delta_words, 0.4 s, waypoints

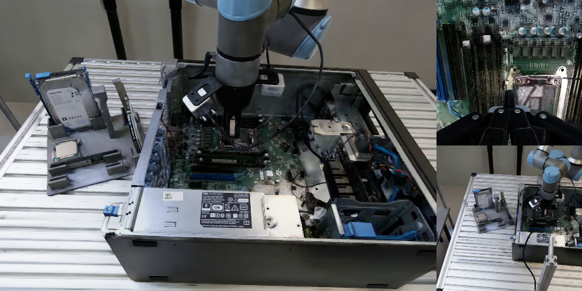R 45 422 419, 0 100 0, 2 0 100, 0. Camera 477, 4 72 69, 100 -5 0

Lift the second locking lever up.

R down 6 tipaway 0 close 1
